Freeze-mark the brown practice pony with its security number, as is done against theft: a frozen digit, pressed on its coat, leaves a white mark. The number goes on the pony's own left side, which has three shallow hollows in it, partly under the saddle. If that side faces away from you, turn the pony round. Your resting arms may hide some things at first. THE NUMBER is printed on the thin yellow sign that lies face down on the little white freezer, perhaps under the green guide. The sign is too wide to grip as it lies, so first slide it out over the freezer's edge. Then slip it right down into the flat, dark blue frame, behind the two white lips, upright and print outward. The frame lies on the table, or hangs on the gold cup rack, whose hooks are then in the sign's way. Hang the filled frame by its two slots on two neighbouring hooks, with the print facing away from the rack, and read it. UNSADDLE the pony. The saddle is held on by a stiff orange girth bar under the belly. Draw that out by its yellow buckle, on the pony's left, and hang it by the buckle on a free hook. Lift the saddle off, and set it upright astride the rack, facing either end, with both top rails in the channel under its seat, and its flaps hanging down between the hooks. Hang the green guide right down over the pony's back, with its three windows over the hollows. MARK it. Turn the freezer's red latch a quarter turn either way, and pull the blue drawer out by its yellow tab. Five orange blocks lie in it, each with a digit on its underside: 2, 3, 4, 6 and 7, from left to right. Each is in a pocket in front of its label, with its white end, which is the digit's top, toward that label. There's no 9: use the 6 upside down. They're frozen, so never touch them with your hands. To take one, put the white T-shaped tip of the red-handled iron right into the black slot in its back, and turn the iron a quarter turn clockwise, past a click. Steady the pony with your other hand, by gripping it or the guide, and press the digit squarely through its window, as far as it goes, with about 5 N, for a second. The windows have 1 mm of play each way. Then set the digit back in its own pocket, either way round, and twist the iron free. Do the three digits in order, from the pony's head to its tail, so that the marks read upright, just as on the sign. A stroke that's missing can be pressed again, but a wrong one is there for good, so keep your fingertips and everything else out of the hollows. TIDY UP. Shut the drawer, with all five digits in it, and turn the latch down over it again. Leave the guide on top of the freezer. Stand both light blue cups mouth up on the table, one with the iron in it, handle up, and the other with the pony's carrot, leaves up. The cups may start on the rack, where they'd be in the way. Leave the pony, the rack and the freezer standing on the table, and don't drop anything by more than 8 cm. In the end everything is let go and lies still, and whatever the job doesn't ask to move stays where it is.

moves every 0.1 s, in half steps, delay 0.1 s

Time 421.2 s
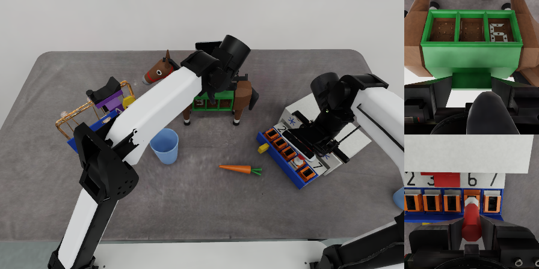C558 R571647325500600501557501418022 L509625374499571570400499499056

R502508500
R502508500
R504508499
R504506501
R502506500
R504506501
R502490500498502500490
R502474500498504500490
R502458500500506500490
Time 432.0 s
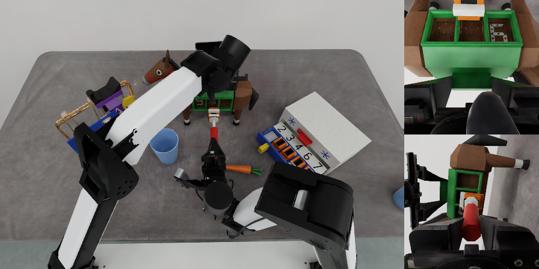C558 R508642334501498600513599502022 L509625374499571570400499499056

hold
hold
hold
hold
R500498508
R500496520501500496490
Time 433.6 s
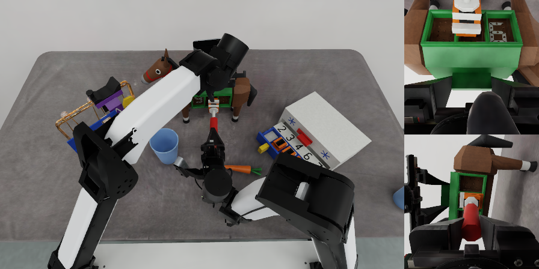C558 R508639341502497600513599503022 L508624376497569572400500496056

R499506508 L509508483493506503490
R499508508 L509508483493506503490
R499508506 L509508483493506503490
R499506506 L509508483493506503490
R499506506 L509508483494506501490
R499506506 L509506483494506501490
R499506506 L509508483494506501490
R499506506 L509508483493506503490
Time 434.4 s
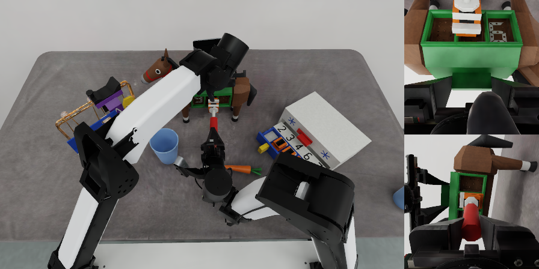C558 R508639341502497600513599503022 L508624377497569572400500496056

R499506504 L509506483493506503490
R499508504 L509508483493506503490
R499508504 L509508483494506501490
R499506504 L509508483494506501490
R499506504 L511508484494506501490
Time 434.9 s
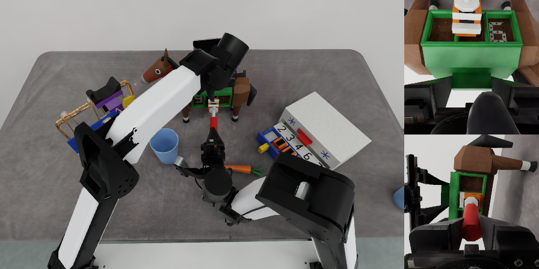C558 R508639341502497600513599503022 L508624377497569572400500496056

R499506504 L511508484494506501490
R499506504 L509508483494506501490
R500506502 L509508483494506501490
R500506502 L511508484494506501490
R500506502 L511508484493506503490
R500500500500500500490 L511508484493506503490
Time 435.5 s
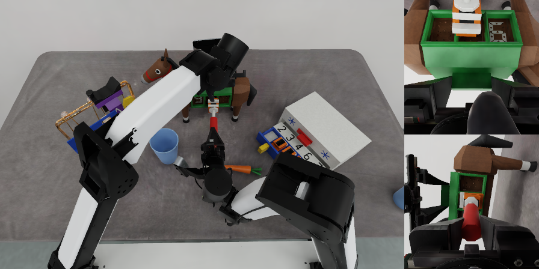C558 R508639341502497600513599503022 L508624377497569572400500495056

L511508484494506501490
L509508483494506501490
L509508485494506501490
L509508485494506501490
L509508485494506501490
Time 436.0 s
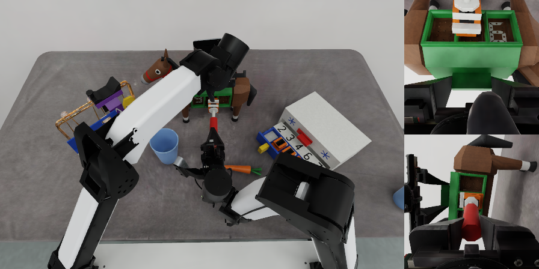C558 R508639341502497600513599503022 L508624376497569572400500495056

L511508486494506501490
L511508486494506501490
L509508485494506501490
L509508485494506501490
L511506486494506501490
L511508486494506501490
R500500492 L509508485494506501490
R499502484 L509508485494506501490
R500502480 L511508486494506501490
R498500479 L508504489496506499490
R495498481 L507502495
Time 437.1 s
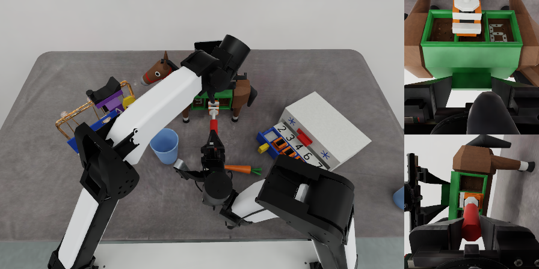C558 R508640339502497600513599503022 L509625375497571571400499498056

R493500480 L504500499
R494500479 L501498504
R496502479 L499500506
R501504486 L499500506
R501504492 L499498506
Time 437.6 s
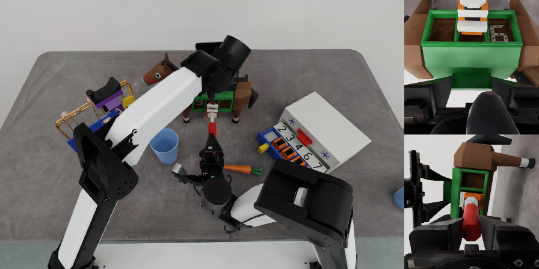C558 R507640337501496600512599504022 L509625374499571570400499499056

R501504492 L499498506
R501502492 L499498506
R501502492 L499498504
R501502496 L499498504
L499498504
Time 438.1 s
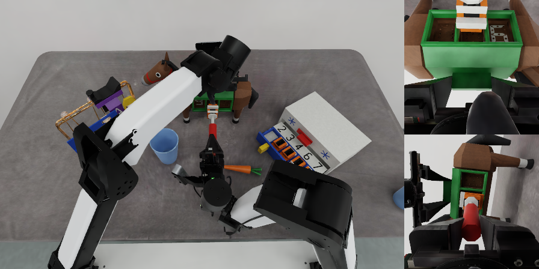C558 R507640336502496600513599503022 L509625374499572570400499500056

L499498504
hold
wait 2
R500500502 L499500506498498500490
R501500506498498498490 L500500512
R500500510 L497502514496500501490
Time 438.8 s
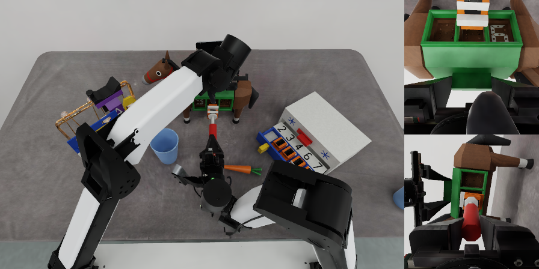C558 R507640336502497600513599503022 L510626375499572570400499499056

R498500512496498497490 L498502512
R497500507 L497502506
R495498505
R495496503
R495496503
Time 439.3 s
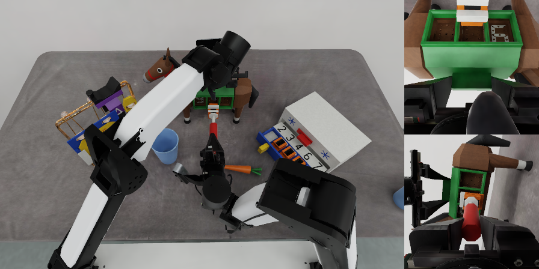C558 R507641337502498600515599501022 L510626377499573568400500499056

R496496501
R496496501
R498496502
hold
hold
hold
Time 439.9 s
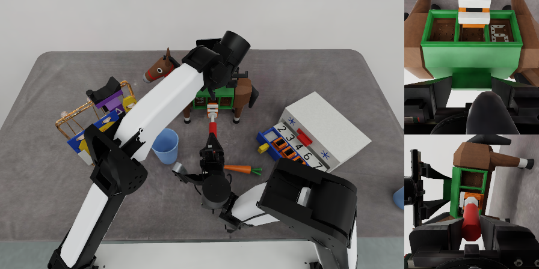C558 R507640338501498600514599502022 L510626377499573568400499499056

hold
R503500507
R505498515500498498490
R502498521
R502500523
R498502520
R499504518
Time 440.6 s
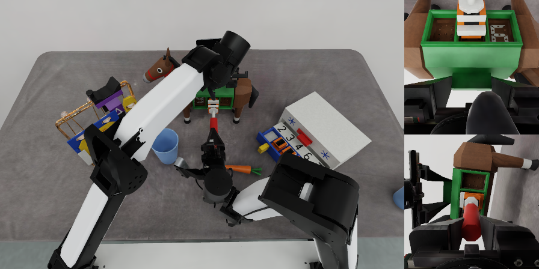C558 R508640341501498600514599502022 L510626377499573568400499500056

R498502520
R500502520
R499504516
R498504510
R499504508
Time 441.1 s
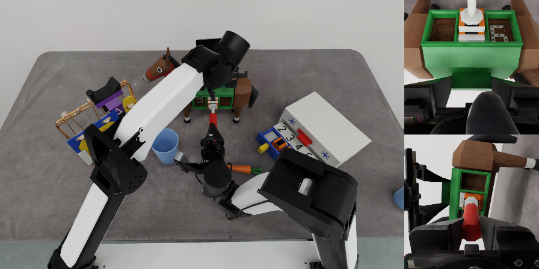C558 R507639345501498600514599502022 L510626377499573569400499499056

R499504506
R499504506
R499504506
R499504506
R499504504 L503500496
R501504504 L503502494
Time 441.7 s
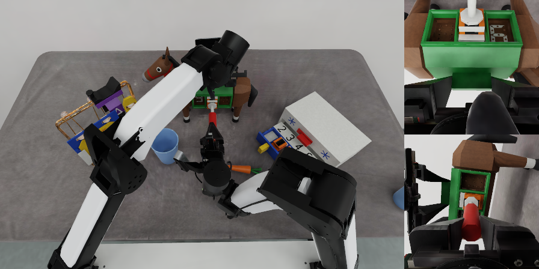C558 R507640346500498600514599502022 L509626378498572569400499499056

R501504504 L503502494
R502504502 L503502494
L503500494
L503500494
L503500494
L503500494
L503500496
L503500496
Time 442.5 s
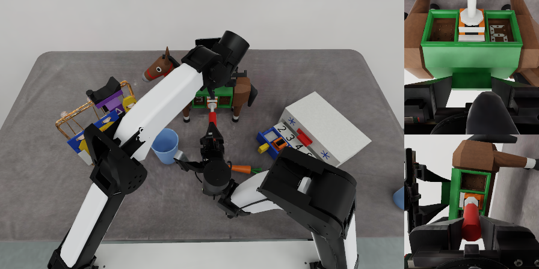C558 R507640346500498600514599502022 L509626378498572569400499498056

R502504500 L503502496
R502502498 L505502497
L505502497
R500500500500500500490 L505502497
L505502497
L505502497
L503502496
L505502497
L505502497
L505502497
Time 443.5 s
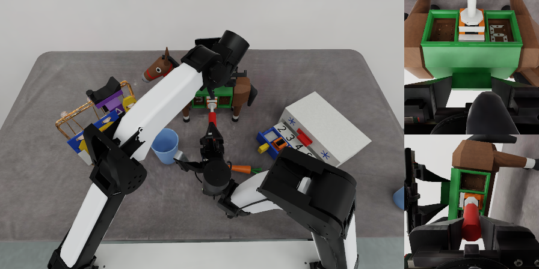C558 R507640346500498600514599502022 L509626378498572569400499498056

L505502497
L505502497
L505502497
L505502497
L504502499
R501500486 L504502499
R501500472 L504502499
R501502460 L504502499
R502502456 L501502504
R505502450 L501502506
R506498444 L501502506
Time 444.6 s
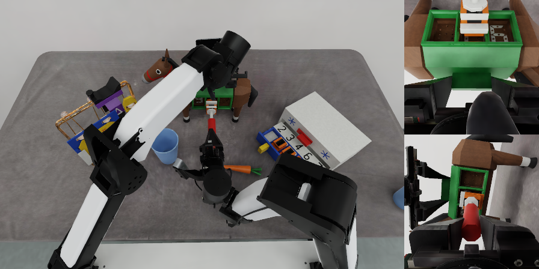C558 R506640339498498600515599502022 L509626376498573568400498499056

R516498448496500499490 L501502506
R525500456491498496490 L501500504
R539508477478496496490 L499500504
R548518493469494494490 L499500504
R553526502462494499490
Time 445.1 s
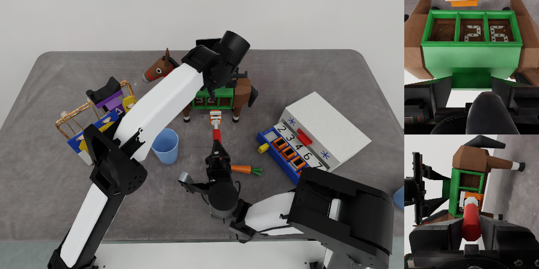C558 R511640332496506600516598494022 L509626377499573568400499499056

R552534504457496502490
R550528505453500512490
R550522505450506515490
R547504511451514523490
R548494513450520527490
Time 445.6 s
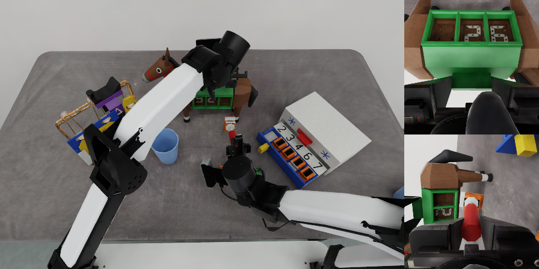C558 R523644335494540592509592461022 L509626377499573569400499499056

R550480515447528531490
R552468516445534532490
R558462517445542532490
R560460515445546530490
R561466513446548529490
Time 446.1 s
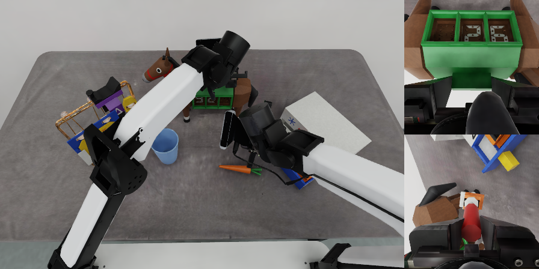C558 R537635343500575566468563429022 L509626377499573569400499499056

R561470513446550527490
R559486513445550522490
R559496513444550518490
R555516512443546514490
R550528514441542511490
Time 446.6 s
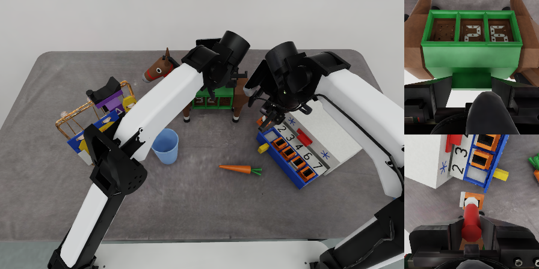C558 R552632351504596529430523432022 L509626377499573569400499499056

R537538507450532509490
R528538501460522507490
R511520494477510504490
R501506492490502500490
R496498491
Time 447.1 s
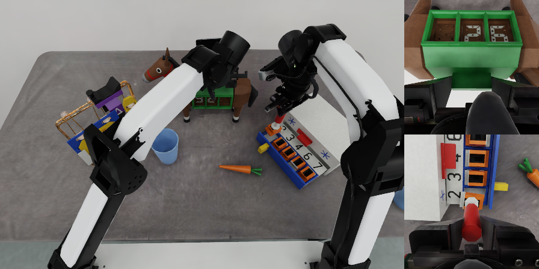C558 R559639353501600503418502443022 L509626377499573568400499499056

R495498495
R497498495
R497500495
R499502496
hold
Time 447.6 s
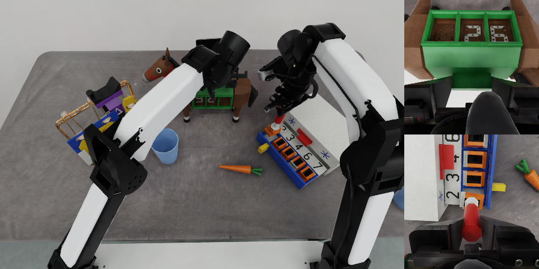C558 R559639353501600502418502442022 L509626377499573568400499499056

hold
hold
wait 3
R500506498498496500490
R500512500498492500490
R500512500500492500490
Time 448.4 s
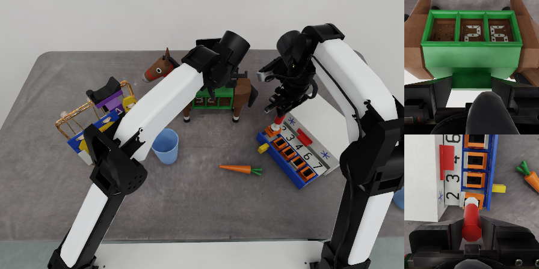C558 R559640352502600501420502440022 L509626377499573568400499499056

R500514502500494500490
R499512504502494498490
R499510504
R499510504
R499510504
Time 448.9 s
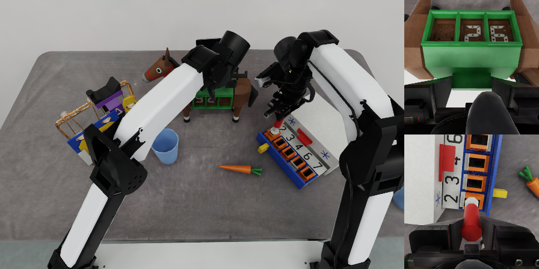C558 R559644352503600500422502437022 L509626377499573568400499499056

R502508502
R499510504
R499510504
R501510504
R502510502
